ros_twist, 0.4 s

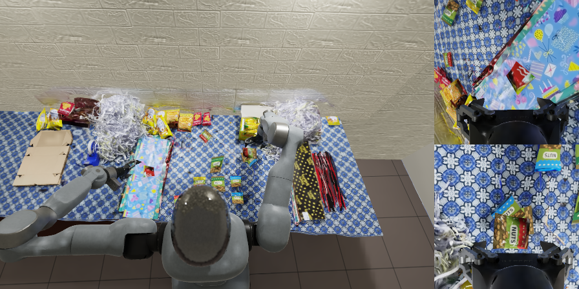R 566 -296 84, -4 18 -98, 4 98 17, 101. L 420 402 161, 49 -33 -81, -50 65 -57, 101. Camera -90 -27 1339, 48 -3 -88, -4 -100 1

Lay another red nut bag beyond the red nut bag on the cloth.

right_twist: {linear: {x: -0.002, y: 0.012, z: -0.058}, angular: {x: 0.00, y: 0.00, z: 0.00}}
right_gripper: {position: 0.101}
left_twist: {linear: {x: 0.000, y: 0.000, z: 0.000}, angular: {x: 0.00, y: 0.00, z: 0.00}}
left_gripper: {position: 0.102}
